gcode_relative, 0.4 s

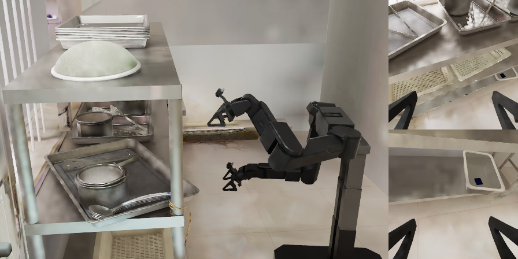R 601 -280 -389, 83 -9 -55, 0 -99 15, 100. L 662 180 146, 83 -17 -53, -20 -98 0, 100. Base. Camera 616 1927 740, 7 -94 -34, -100 -7 0

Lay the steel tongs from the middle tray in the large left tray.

T1 G91 G1 X0.0 Y0.0 Z0.0 A0.0 B0.0 C0.0 S99.4
T2 G91 G1 X0.0 Y0.0 Z0.0 A0.0 B0.0 C0.0 S99.3
M100 (base) 19.5 4.2 -1.0
